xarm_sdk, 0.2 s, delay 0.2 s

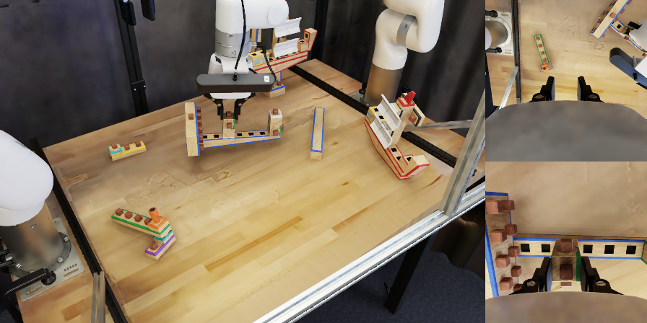R 64 15 129, 4 4 -100, -47 -88 -6, 31. L -1 240 452, 0 0 -100, 11 -99 0, 30. Camera -679 499 700, 63 -45 -64, -58 -82 0
right.set_servo_cartesian([64.1, 14.5, 128.6, -176.7, -0.7, -27.9])
right.set_gripper_position(299)
left.set_servo_cartesian([-0.7, 240.4, 451.5, -179.8, 0.0, 6.2])
left.set_gripper_position(286)

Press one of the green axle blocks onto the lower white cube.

right.set_servo_cartesian([-21.4, -15.2, 137.7, -176.0, -1.0, -49.7])
right.set_gripper_position(0)
left.set_servo_cartesian([-0.6, 240.5, 451.6, -179.8, 0.0, 6.3])
left.set_gripper_position(299)
